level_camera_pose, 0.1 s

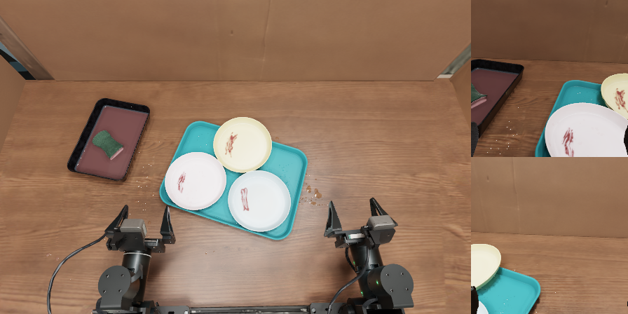R 278 656 172, -8 5 100, 100 -1 8, 94. L -199 679 162, 3 12 99, 100 -4 -3, 94. Camera 859, 1 91 40, 100 -1 0
R569664293492505600600499508094 L450670290503512599600496497094

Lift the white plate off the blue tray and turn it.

L450670291503517598600496498088
